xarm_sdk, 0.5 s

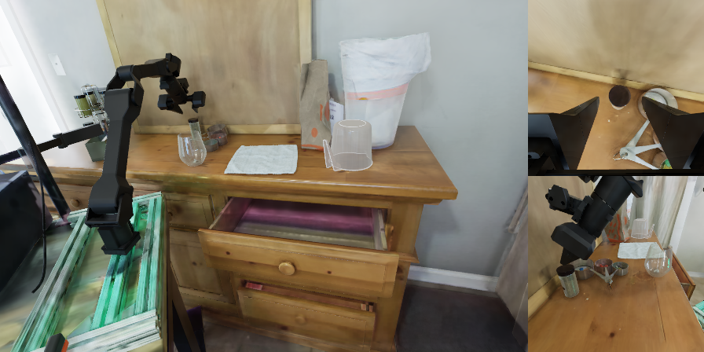R 595 39 127, 65 5 -76, 7 -100 0, 63. Camera -422 -465 351, 87 18 -46, 16 -98 -10
arm.set_servo_cartesian([595.1, 39.2, 127.1, -179.8, -40.8, 3.7])
arm.set_gripper_position(622)

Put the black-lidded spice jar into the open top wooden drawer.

arm.set_servo_cartesian([613.5, 39.2, 84.8, -179.4, -40.5, 3.3])
arm.set_gripper_position(620)
